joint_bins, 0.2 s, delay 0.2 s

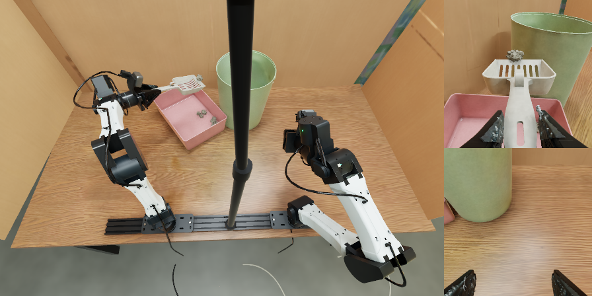R joints 23 41 61 -57 18 15, 223 -211 309, 81 -1 -58, -1 -100 0, 50. L joints 25 103 88 -28 79 40, 443 279 305, 54 -83 -13, -83 -56 7, 21. Camera -189 48 909, 51 -2 -86, -3 -100 0

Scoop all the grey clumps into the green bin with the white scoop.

128 128 128 128 128 128 140 110 130 139 132 119 113 0
